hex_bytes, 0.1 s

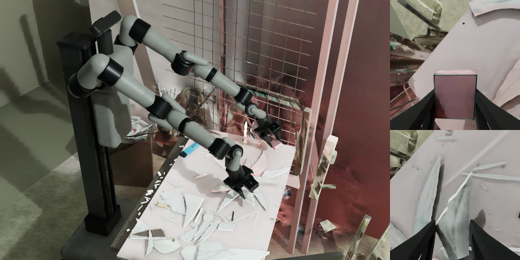R 195 1177 1299, 43 90 -5, -78 34 -53, 37. L 343 1169 1611, 47 84 -26, -85 35 -41, 39. Camera 1231, 0 56 83, 100 0 0

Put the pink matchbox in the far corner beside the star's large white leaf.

7FE81C7F983882493B9FC8298158477F880B7FE95D
